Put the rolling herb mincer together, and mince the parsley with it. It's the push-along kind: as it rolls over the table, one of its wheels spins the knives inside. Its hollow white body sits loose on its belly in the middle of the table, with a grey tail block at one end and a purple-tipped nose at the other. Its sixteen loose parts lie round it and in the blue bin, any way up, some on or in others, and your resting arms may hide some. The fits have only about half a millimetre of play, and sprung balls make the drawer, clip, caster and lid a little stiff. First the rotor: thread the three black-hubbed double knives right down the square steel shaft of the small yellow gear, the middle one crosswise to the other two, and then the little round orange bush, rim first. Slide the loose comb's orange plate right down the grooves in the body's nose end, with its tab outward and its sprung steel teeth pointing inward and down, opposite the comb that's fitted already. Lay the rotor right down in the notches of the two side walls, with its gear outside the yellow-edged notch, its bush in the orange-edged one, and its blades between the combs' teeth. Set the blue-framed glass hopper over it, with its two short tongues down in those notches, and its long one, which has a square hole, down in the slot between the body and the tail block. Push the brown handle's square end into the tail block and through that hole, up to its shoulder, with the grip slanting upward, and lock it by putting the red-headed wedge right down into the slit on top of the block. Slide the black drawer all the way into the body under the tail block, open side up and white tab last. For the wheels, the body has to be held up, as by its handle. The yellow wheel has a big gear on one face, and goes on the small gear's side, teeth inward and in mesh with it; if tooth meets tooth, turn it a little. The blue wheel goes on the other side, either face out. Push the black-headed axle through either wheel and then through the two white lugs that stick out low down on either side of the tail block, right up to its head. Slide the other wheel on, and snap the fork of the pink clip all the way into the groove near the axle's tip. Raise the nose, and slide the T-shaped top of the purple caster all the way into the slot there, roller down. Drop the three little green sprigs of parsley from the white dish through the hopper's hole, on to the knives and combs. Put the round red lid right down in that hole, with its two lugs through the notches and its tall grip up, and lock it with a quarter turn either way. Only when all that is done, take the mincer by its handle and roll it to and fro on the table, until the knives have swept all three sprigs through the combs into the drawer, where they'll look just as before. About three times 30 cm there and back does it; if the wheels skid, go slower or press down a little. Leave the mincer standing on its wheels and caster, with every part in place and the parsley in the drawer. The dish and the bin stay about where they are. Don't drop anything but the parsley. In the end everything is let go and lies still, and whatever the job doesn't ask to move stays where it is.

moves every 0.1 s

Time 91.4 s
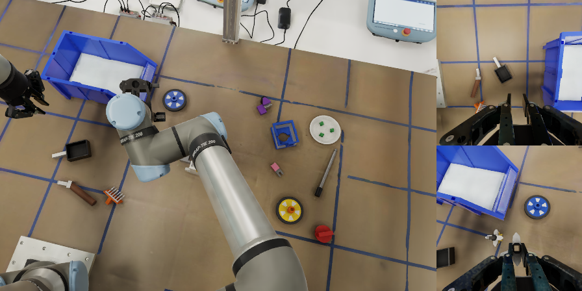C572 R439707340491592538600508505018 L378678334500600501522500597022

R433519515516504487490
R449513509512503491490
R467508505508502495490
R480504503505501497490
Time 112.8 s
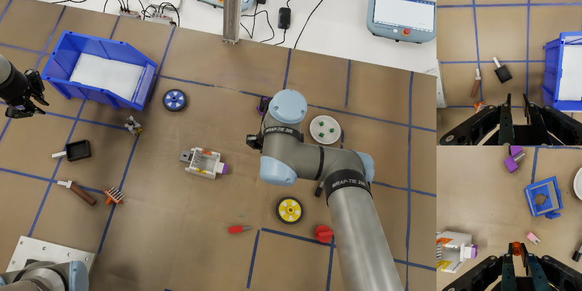C572 R532712316500600500599500488018 L378678334500600501523499597022

R412488571499496500490
R397490569499495500490
R383493563500495500490
R405495548500496500490
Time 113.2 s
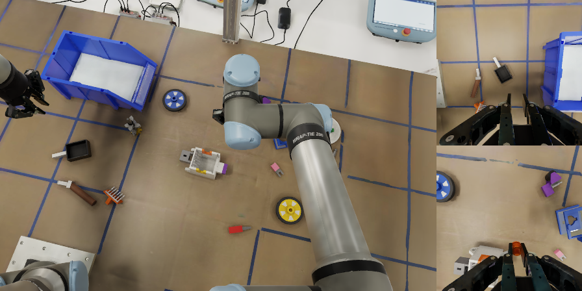C572 R507709334500600499600500492018 L378678334500600501523499597022

R388497545500496500490
R376499538500496500490
R400501528499497500490
R387502522499496500490
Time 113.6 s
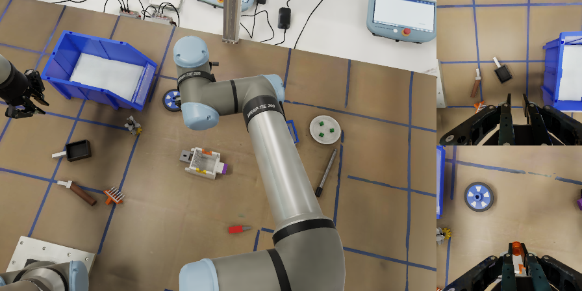C572 R480708344500600500600500495018 L378678334500600501523499597022

R380504514499496500490
R371506507499496500490
R397506502500497500490
R399507496500497500490
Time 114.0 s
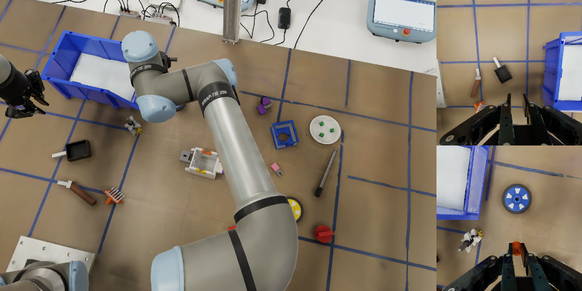C572 R452709347500600499600500498018 L378678334500600501523499597022

R406508491500497500490
R411508488500497500490
R422508487
R441507488
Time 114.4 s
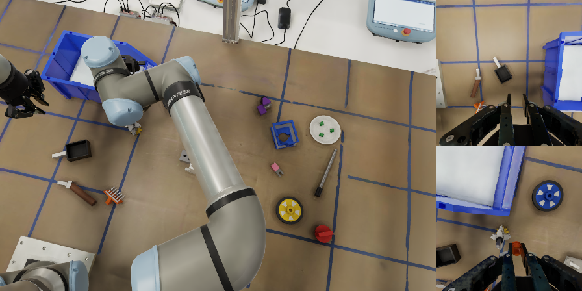C572 R431710344500600499600500500018 L378678334500600501523499597022

R462505491
R478504495
R489503497
R495503499
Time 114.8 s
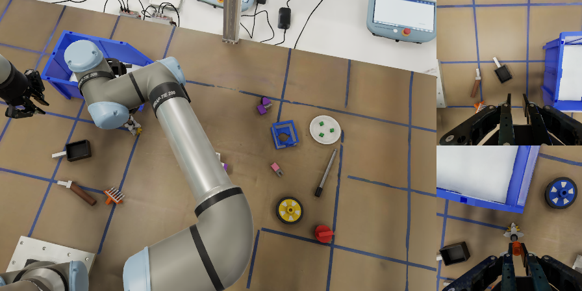C572 R424711343500600499600500501018 L378678334500600501523499597022

R498502499
R499502500
hold
hold
hold
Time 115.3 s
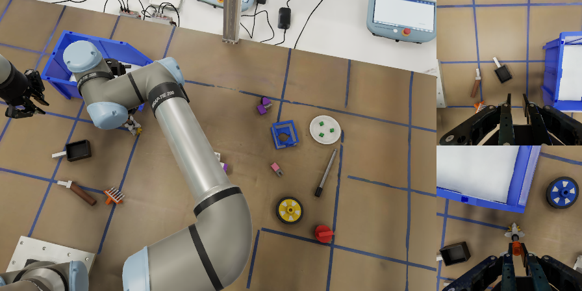C572 R423711343500600499600500501018 L378678334500600501523499597022

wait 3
R501501500
R501502500
R501503500
R501504500
R501504500
R501504500
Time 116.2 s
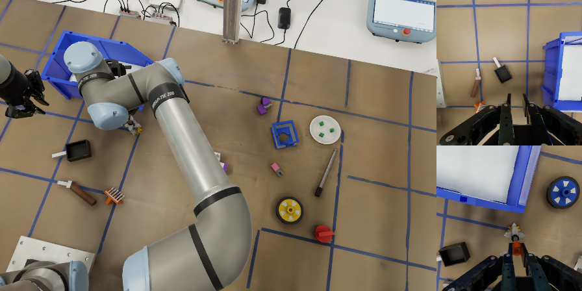C572 R423712343500600499600500501018 L378678334500600501523499597022

R501505500
R501505500
R501505500
R501506500
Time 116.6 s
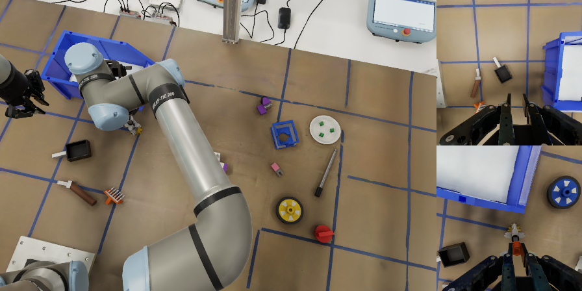C572 R423713343500600499600500501018 L378678334500600501523499597022

R501505500
R501505500
R501505500
R501504500
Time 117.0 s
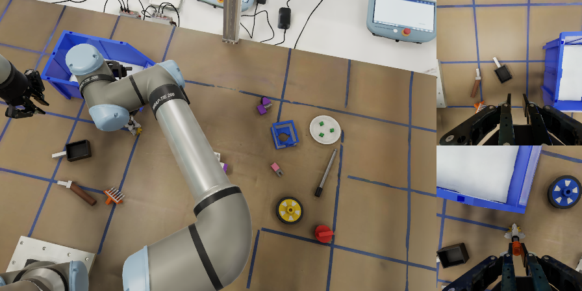C572 R423714343500600499600500501018 L378678334500600501523499597022

R501505500
R501505500
R501505500
R501505500
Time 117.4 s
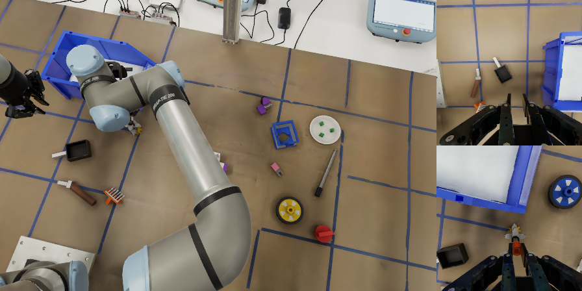C572 R423715343500600499600500501018 L378678334500600501523499597022

R501505500
R501504500
R501504500
R501504500
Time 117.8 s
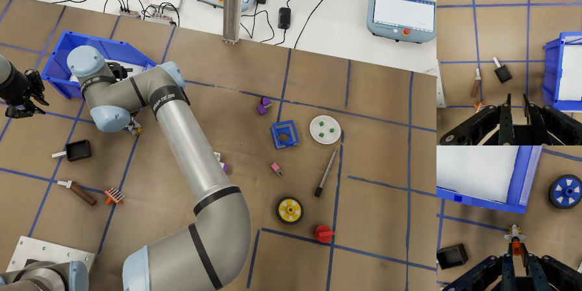C572 R424715343500600499600500501018 L378678334500600501523499597022

R501504500
R500503500
R500502500
hold
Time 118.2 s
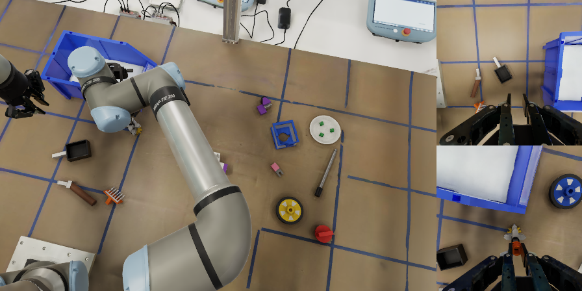C572 R424716343500600499600500501018 L378678334500600501523499597022

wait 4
R500502500
R500504500
R500506500
R500507500
R500507500
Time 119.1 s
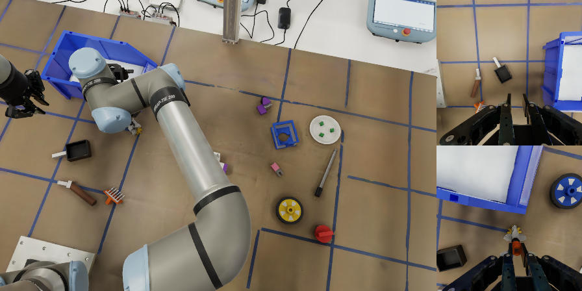C572 R424718343500600499600500501018 L378678334500600501523499597022

R500506500
R500506500
R500505500
R500505500
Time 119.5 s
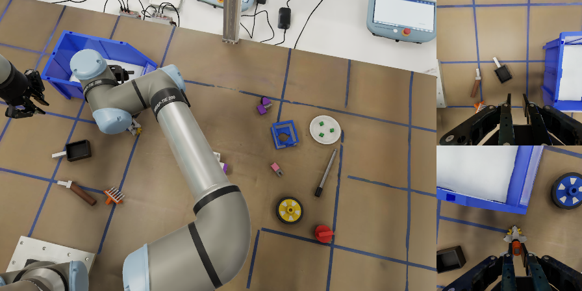C572 R424719343500600499600500501018 L378678334500600501523499597022

R500505500
R500505500
R500504500
R501504500
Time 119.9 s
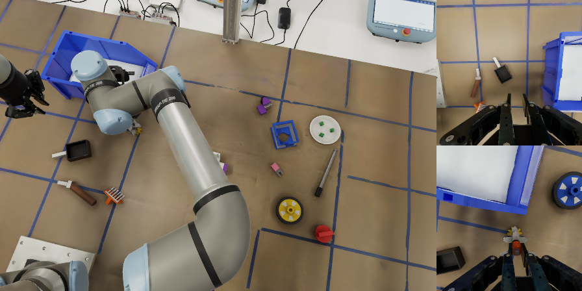C572 R423720343500600499600500501018 L378678334500600501523499597022

R501504500
R501504500
R500504500
R500503500
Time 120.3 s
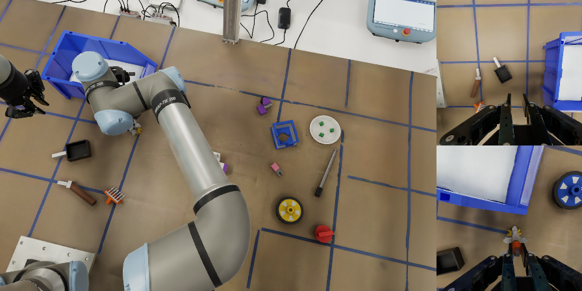C572 R424721343500600499600500501018 L378678334500600501523499597022

R500503500
R500503500
R500503500
R500502500
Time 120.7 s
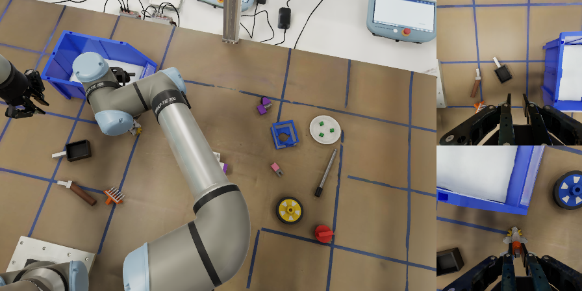C572 R424722343500600499600500501018 L378678334500600501523499597022

hold
hold
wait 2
R500500499500500500520
R500500499500500500520
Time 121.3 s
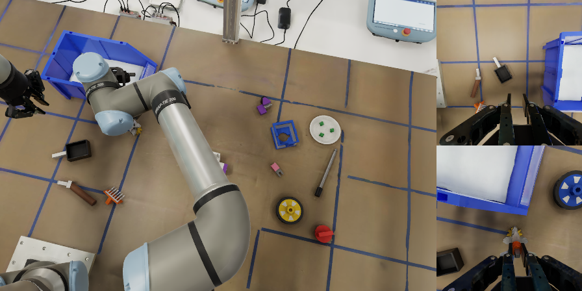C572 R424722343500600499600500501018 L378678334500600501523499597022

R500500499500500500520
R500500499500500500520
R500499500500500500512
hold
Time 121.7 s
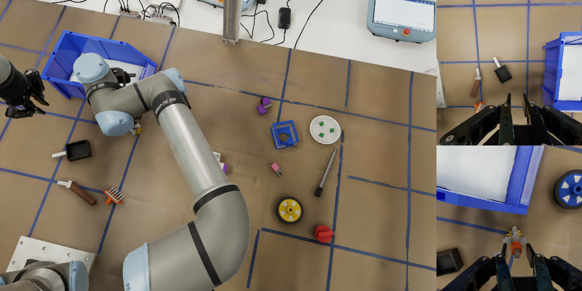C572 R424722342500600499600500501038 L378678334500600501523499597022

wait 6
R500493500
R500488500
R500485500
R500482500
R500480500
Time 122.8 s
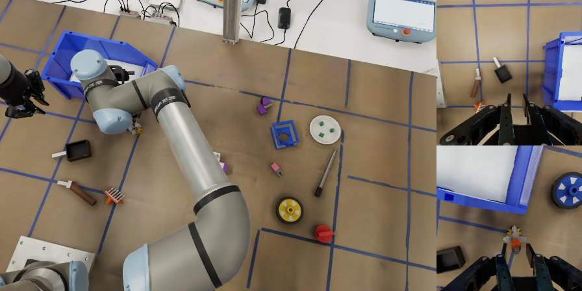C572 R424719343500600499600500501038 L378678334500600501523499597022

R500481500
R500479500
R500478500
R500480500
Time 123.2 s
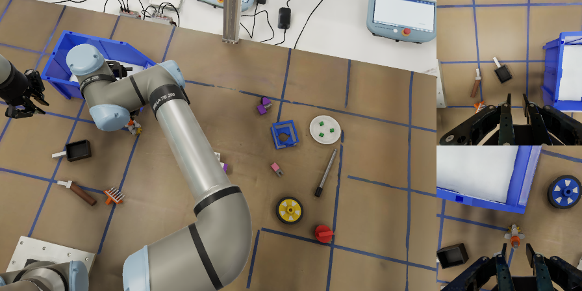C572 R424714343500600499600500501038 L378678334500600501523499597022

R500485500
R500491500
R500495500
R500498500
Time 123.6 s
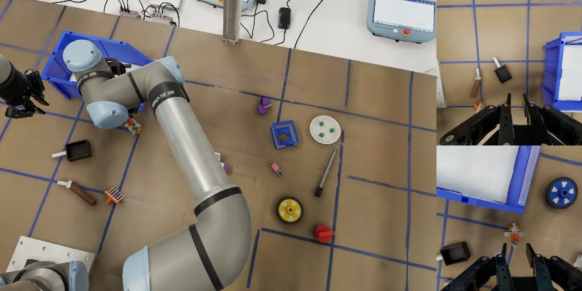C572 R424711343500600499600500501038 L378678334500600501523499597022

hold
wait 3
R505500501
R518498502497499501500
R538494504495498502500
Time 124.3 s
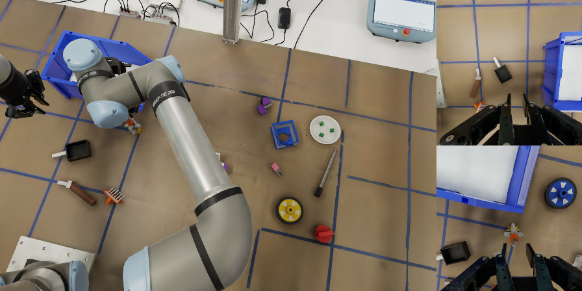C572 R425710343500600499600500501037 L378678334500600501523499597022

R564491505491496505500
R588485503489494507500
R610481500487493511500
R627476493486492515500
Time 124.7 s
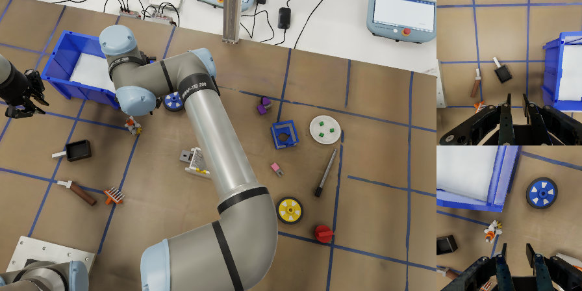C572 R444707344494599490600506505037 L378678334500600501523499597022

R602481492489494513500
R608477485489494516500
R613474476490494519500
R624470467491494523500
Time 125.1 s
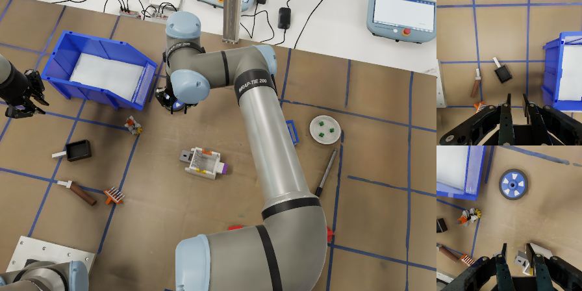C572 R471701341482596480598520509037 L378678334500600501523499597022

R599476471494496519500
R599474464496497522500
R596472458499498524500
R598470451501499527500
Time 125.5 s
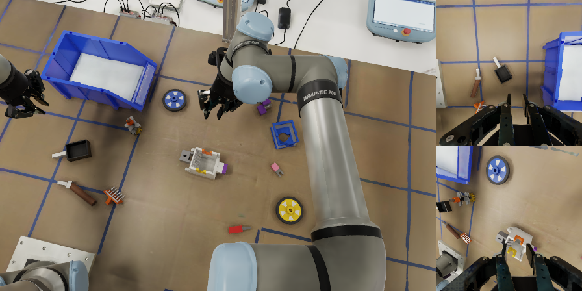C572 R497694333466591475592538511037 L378678334500600501523499597022

R596468447504500528500
R587469446507501528500
R575472449509502526500
R561476455509503522500
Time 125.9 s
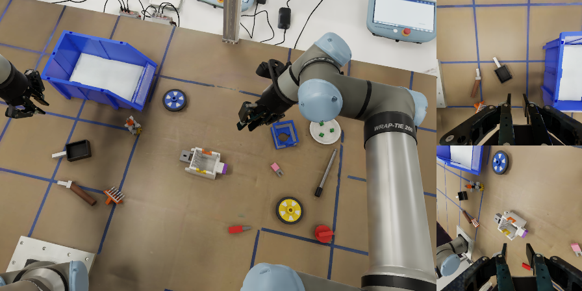C572 R518686321446581479581557513037 L378678334500600501523499597022

R547481463509503518500
R533486473507503513500
R520492482505502508500
R511496490503501505500
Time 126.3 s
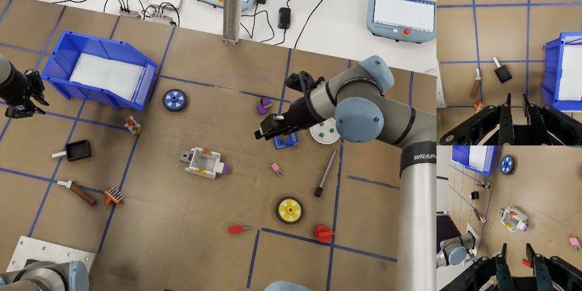C572 R528682314436575485574566515037 L378678334500600501523499597022

R505498494
R503500497
R501500498
hold
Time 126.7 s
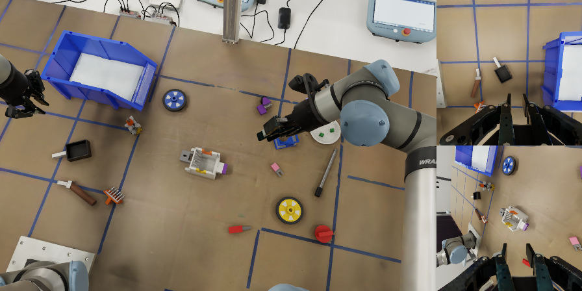C572 R528682313435574486573567516037 L378678334500600501523499597022

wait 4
L501501499499501500500
L503505497499504500500
L507510494499509500500
L511516490499515500500
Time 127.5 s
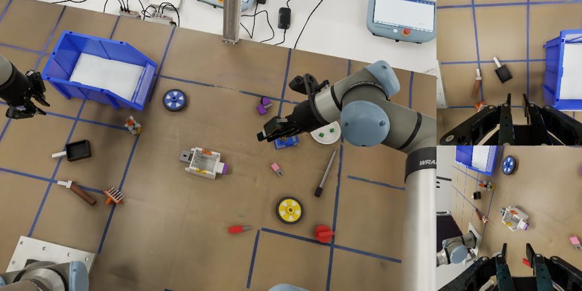C572 R528682313434574486573567516037 L379679333500600500526500597022

L516523486499522500500
L521528481499528501500
L525534476499534501500
L528539471499540501500
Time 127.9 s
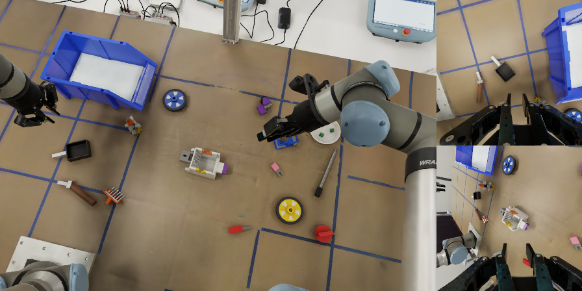C572 R528682313434574486573567516037 L383685329500600499546501589022

L530543466498544500500
L532546462498548500500
L533549457497551500500
L533550453497554500500
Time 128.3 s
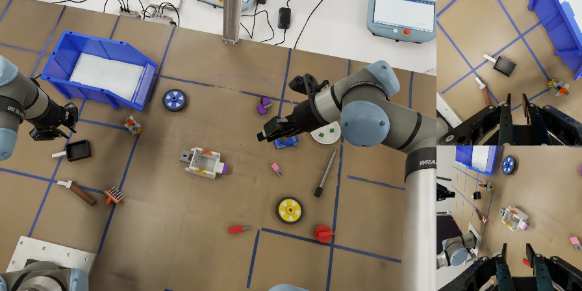C572 R528682313434574486573567516037 L391696320499600497576503565022

L532551449497556500500
L531552446497557500500
L529551443497557499500
L526550442497556499500
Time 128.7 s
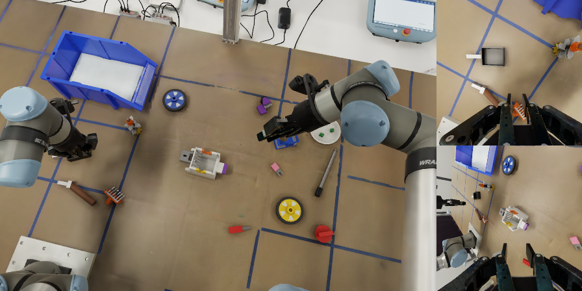C572 R528682313434574486573567516037 L399708308497600496597504523022

L523548441497555499500
L520545442497553499500
L518542443497550499500
L515538446497546499500
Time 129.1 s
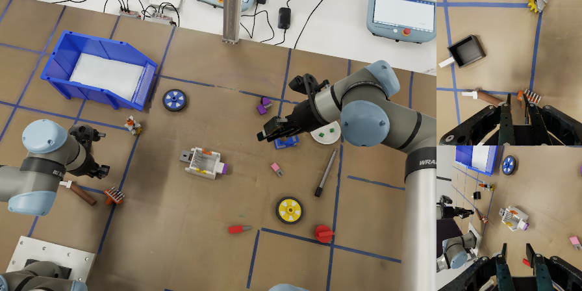C572 R528682313434574486573567516037 L404719294496600494598503479022

L512534450497542499500
L509530455497537499500
L507525461498532499500
L505520469498526500500
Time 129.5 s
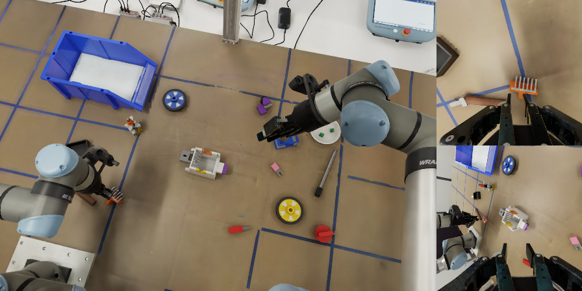C572 R528682313434574486573567516037 L407727283495600493586501449022

L504514477499519500500
L502509486499512500500
L501505492500507500500
L500502496500503500500
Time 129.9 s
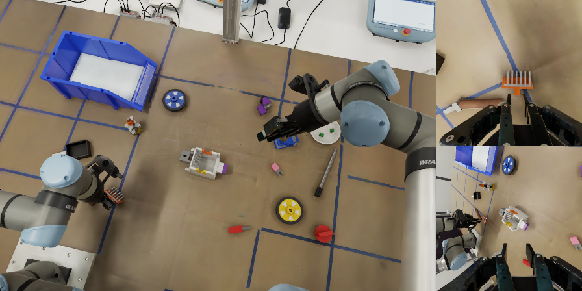C572 R528682313434574486573567516037 L407730279494600493579500439022

L500501498
hold
hold
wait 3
L500504500500500500510
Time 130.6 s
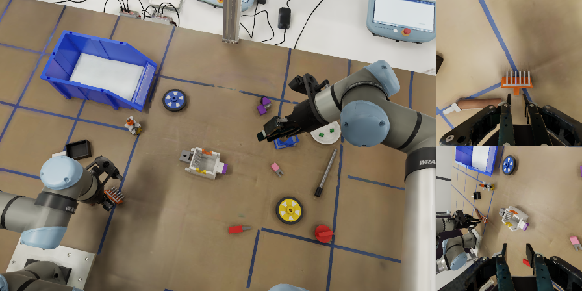C572 R528682313434574486573567516037 L407730278494600493578500438022

L500507499500500500510
L500511499500500500510
L499513498499501500510
L499517498
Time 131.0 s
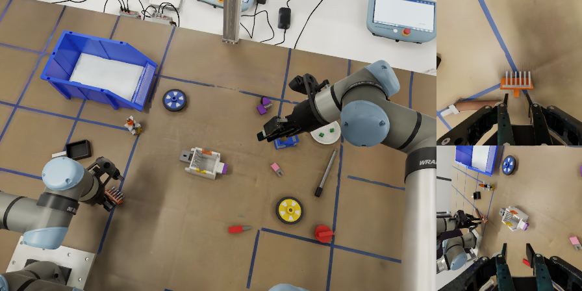C572 R528682313434574486573567516037 L407732278494600493578500438032

L499519498
L499517499
L499517499
L499517499
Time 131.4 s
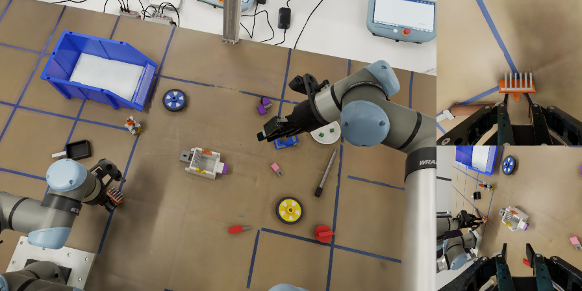C572 R528682313434574486573567516037 L407736278494600493578500437032

L499517499
L499514499
L499511499
L499509499
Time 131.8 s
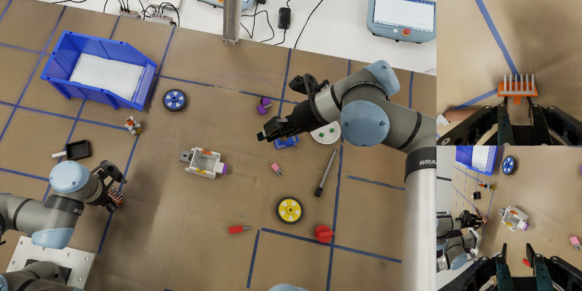C572 R528682313434574486573567516037 L407739278494600493578500437032

L499507499
L499505500500499500468
L500504500500499500468
L500502500500500500468
